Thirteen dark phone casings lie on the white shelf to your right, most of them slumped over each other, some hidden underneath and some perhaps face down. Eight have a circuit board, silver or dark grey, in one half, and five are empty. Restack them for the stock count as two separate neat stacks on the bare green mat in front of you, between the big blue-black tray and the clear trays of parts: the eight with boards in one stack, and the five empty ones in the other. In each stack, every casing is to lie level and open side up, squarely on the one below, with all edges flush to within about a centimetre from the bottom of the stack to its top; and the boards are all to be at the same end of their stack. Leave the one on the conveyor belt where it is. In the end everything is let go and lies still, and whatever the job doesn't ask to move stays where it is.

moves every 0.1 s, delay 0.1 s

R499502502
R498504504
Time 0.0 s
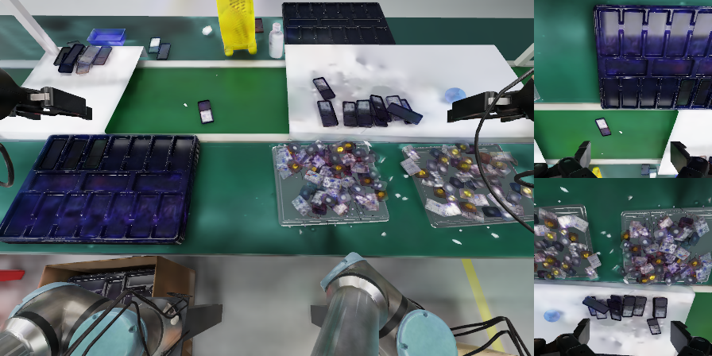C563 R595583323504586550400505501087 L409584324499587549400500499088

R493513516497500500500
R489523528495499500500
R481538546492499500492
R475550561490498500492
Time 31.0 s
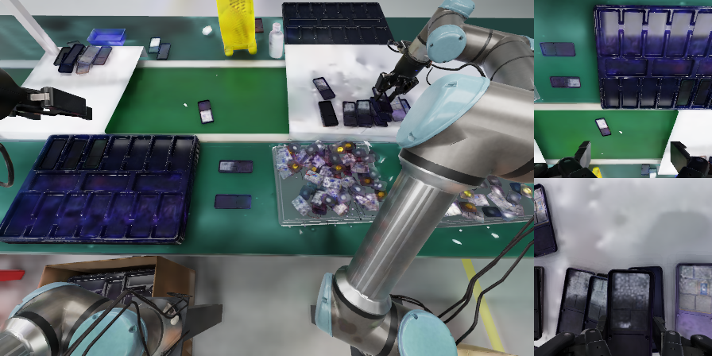C563 R606660413482598496598519508052 L409584324499587549400500499088

R409492463506472497490
R399496458506468497490
R393497456506466497490
R391498454506465497490
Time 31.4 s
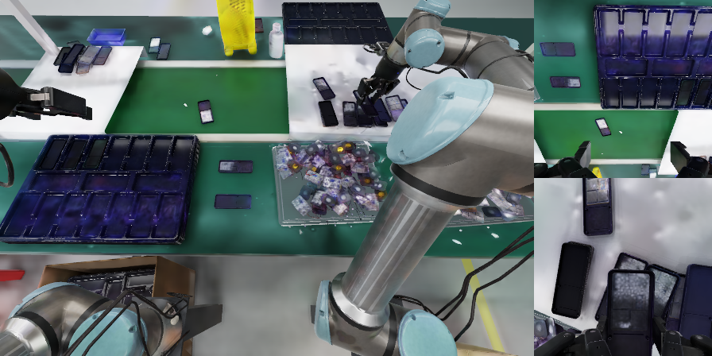C563 R586657405484599496594516530052 L409584324499587549400500499088

R389499453506465496490
R389499453506465496490
R389499453506465496490
R389499453505465496490
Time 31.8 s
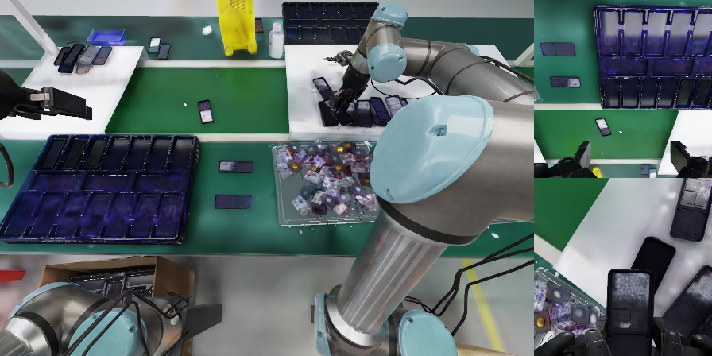C563 R559657394488599497582512556052 L409584324499587549400500499088

R389499453505464496490
R389499453504464496490
R389499452504464496490
R389499452504464496490
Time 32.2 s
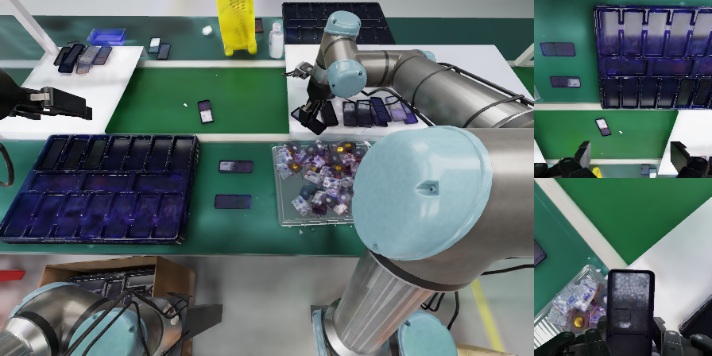C563 R533657383492600498562507578052 L409584324499587549400500499088

R388499452503464496490
R388502452503464496490
R388505452503464496490
R393516455503466496490
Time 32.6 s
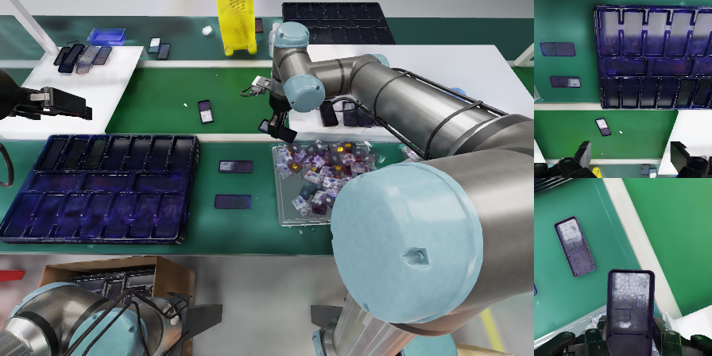C563 R506657372496600498537503593052 L409584324499587549400500499088

R397526457502467497490
R414540464502473497490
R430552470501478498490
R452560479501485498490
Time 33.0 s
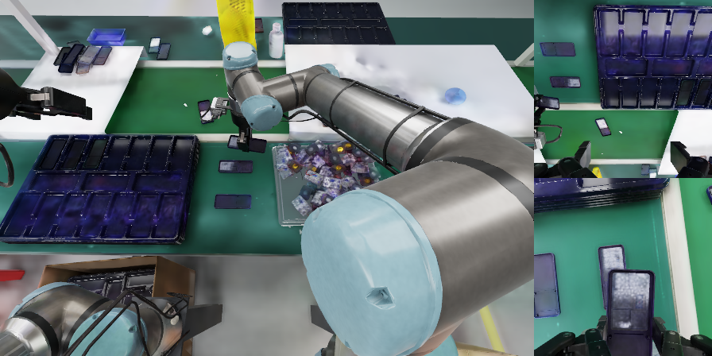C563 R482663362499600499511501599052 L409584324499587549400500499088

R470564487501490499490
R483559491500494499490
R492553495500497500490
R496541497
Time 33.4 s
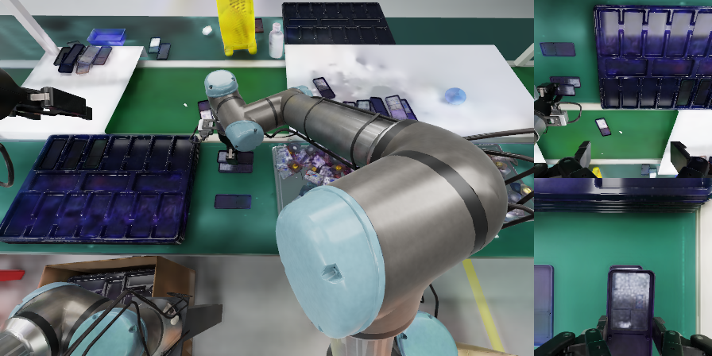C563 R473677358500600500501500600052 L409584324499587549400500499088

R498532498
R499522498
R499515498
R499510498
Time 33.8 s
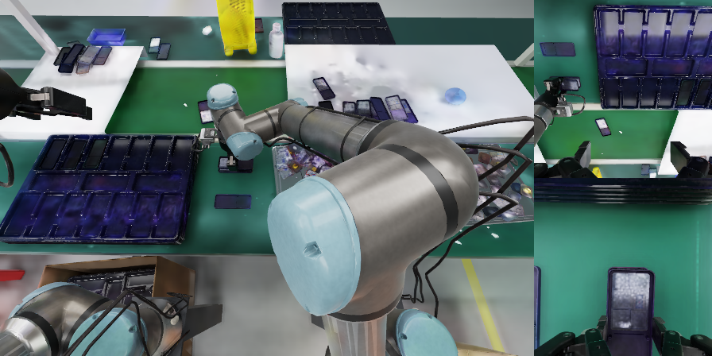C563 R472685358500600500500500600052 L409584324499587549400500499088

R499506498
R499504498
R499502498
R499501498
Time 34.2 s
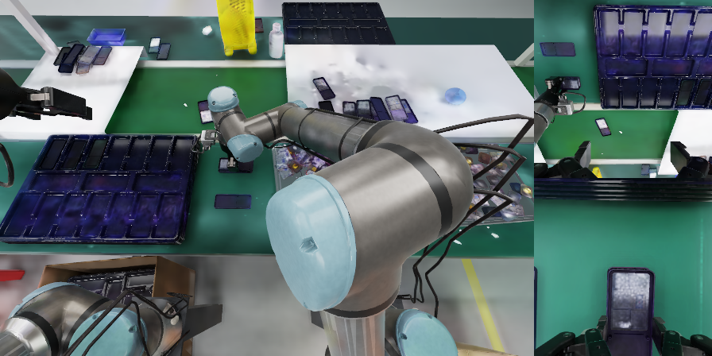C563 R472687358500600500500500600052 L409584324499587549400500499088

R499501499
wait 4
R501499500500500499514
R501499500500500499513
R501497500500500499514
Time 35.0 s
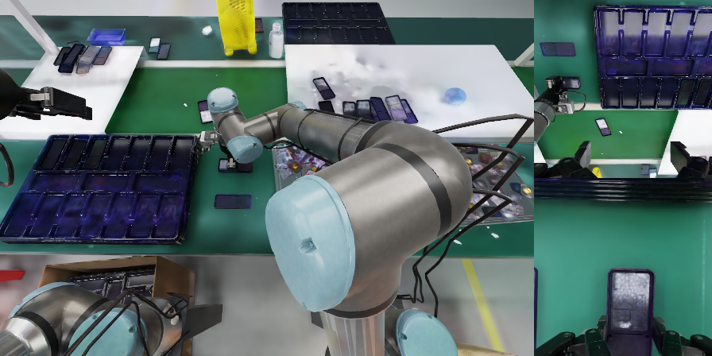C563 R472687357500600500500500600052 L409584324499587549400500499088

R500495500500500500513
R500483501500500500510
R499471501
R500450501
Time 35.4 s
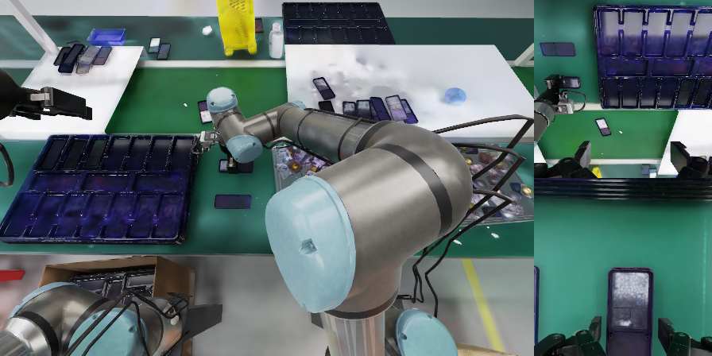C563 R472686357501600500500500600066 L409584324499587549400500499088

R500435501
R509425504500504500500
R517420507501507500500
R540430515501516499500
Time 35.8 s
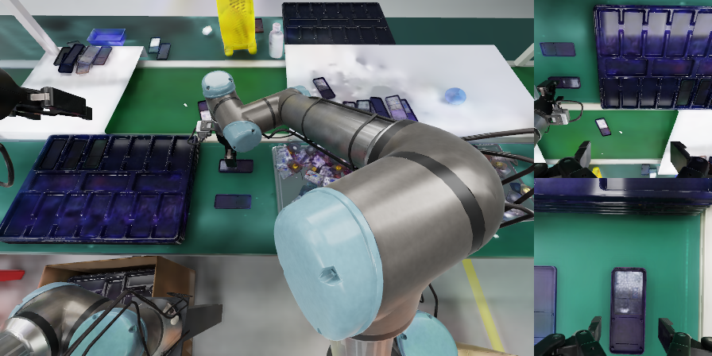C563 R473673357501600499500501600066 L409584324499587549400500499088

R559440522501523499500
R580458529501531498500
R594472534501537497500
R604484537501541497500
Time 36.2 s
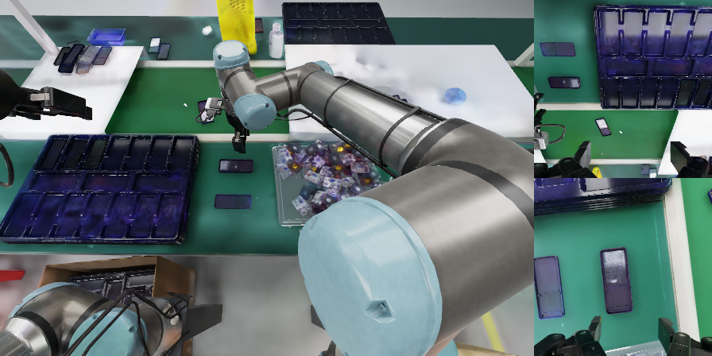C563 R485658362502600500517500598066 L409584324499587549400500499088

R610492539501543497500
R613496540501545497500
R614498540502545497500
R615498540502545496500
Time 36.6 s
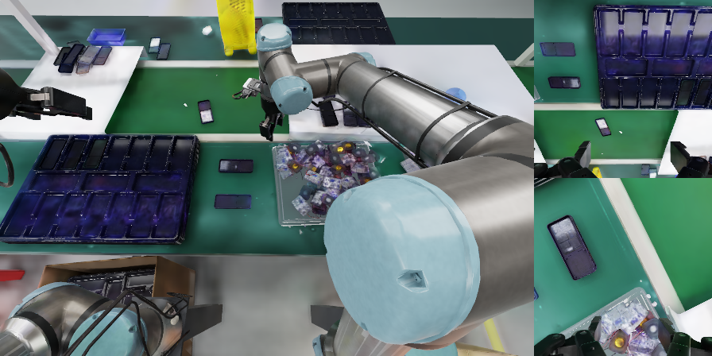C563 R510656372504600500550498587066 L409584324499587549400500499088

R615499540503545496500
R615498540503545496500
R615499541504545496500
R615499541504545496500
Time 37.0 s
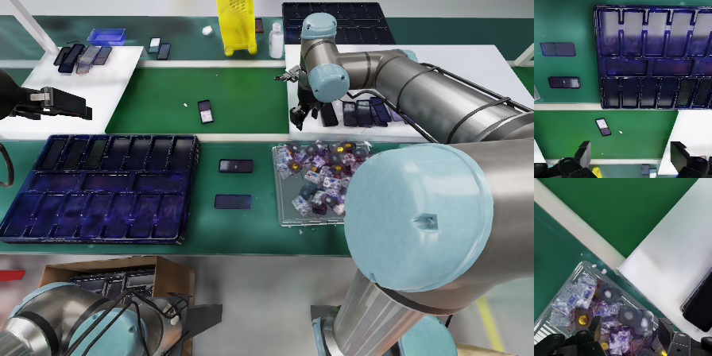C563 R537655382508600499578494562066 L409584324499587549400500499088

R615500541504545496500
R614503541505545496500
R613506540505544496500
R602510535504540497500
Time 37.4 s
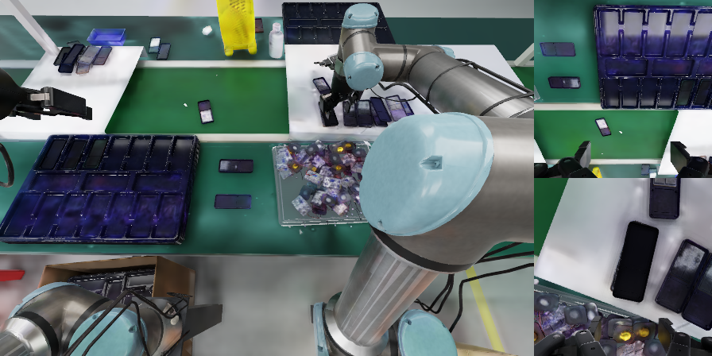C563 R565656392511599499595490529066 L409584324499587549400500499088

R591513532504535497500
R567512523503526498500
R548510517503518499500
R529507510502511499500
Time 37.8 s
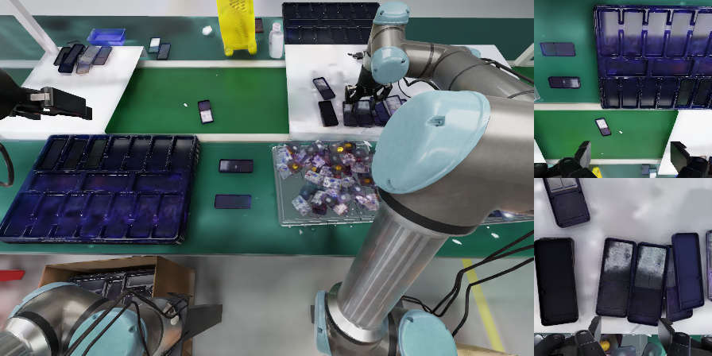C563 R586658399513599499599487499066 L409584324499587549400500499088

R517504506501506500500
R509502503501503500500
R505501502
R503500501
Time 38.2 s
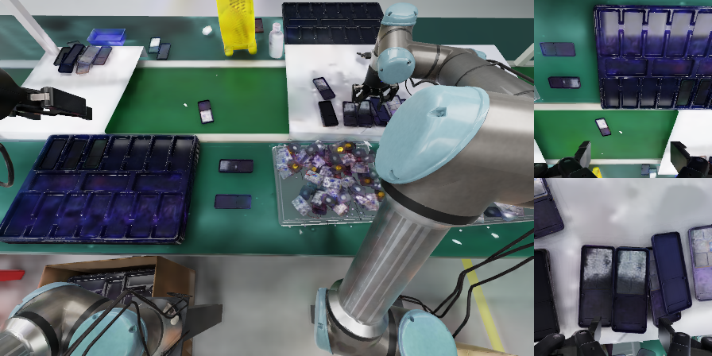C563 R591660401513599499599487493066 L409584324499587549400500499088

R502500501
hold
hold
hold
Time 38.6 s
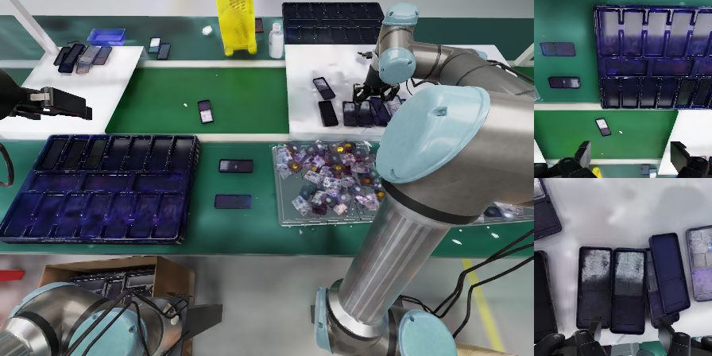C563 R592660402513599499599487492066 L409584324499587549400500499088

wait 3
R500502501
R500504503
R502512509501500499500
R503520514
R504527515502500499500
R505532514
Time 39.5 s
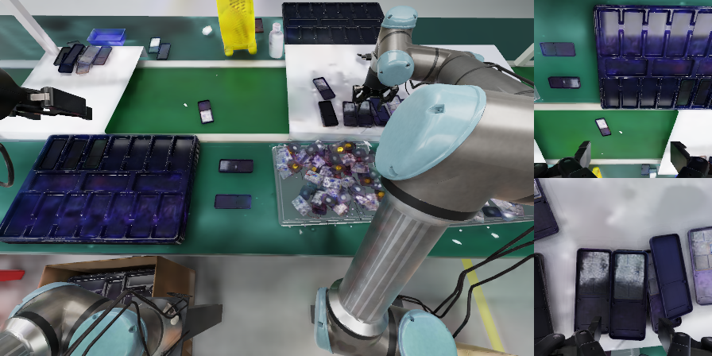C563 R593663403513599500599487492066 L409584324499587549400500499088

R504529510
R504526506
R503519503
R502513501
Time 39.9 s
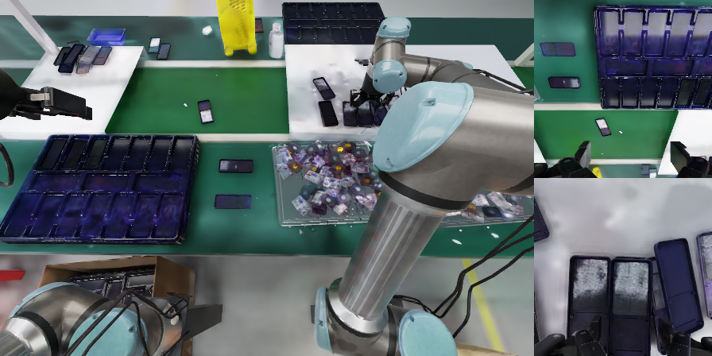C563 R593669406514599501599486492066 L409584324499587549400500499088

R501508500
R501504500
R501502500
hold
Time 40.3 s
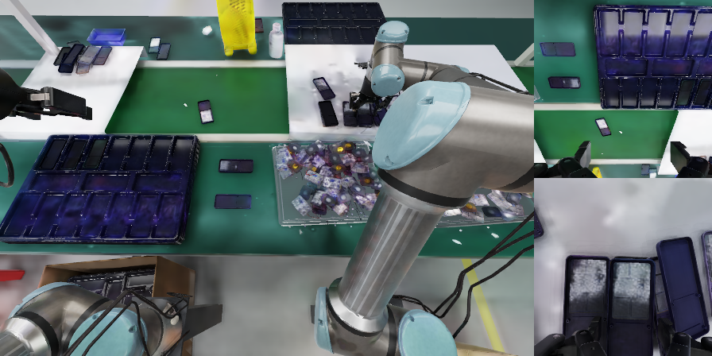C563 R594672406514599501599486492066 L409584324499587549400500499088

hold
hold
R500500500500500499460
R500500500500500499460
R500500500500500499460
